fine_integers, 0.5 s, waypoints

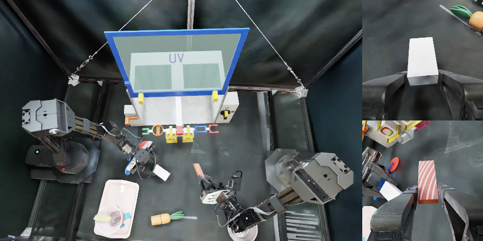R -55 -90 109, 76 50 -42, 16 -76 -63, 24. L -23 105 39, -45 -69 -57, -84 54 1, 33. Camera -192 -4 1000, 39 2 -92, 6 -100 1
-5462,-9004,10878,-21872,1910,-11004,2365,-2344,10514,3870,10743,-19543,5477,3347

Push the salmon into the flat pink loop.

-2391,-6228,9480,-22929,154,-15076,0,-2113,10415,1132,10924,-19509,5118,52
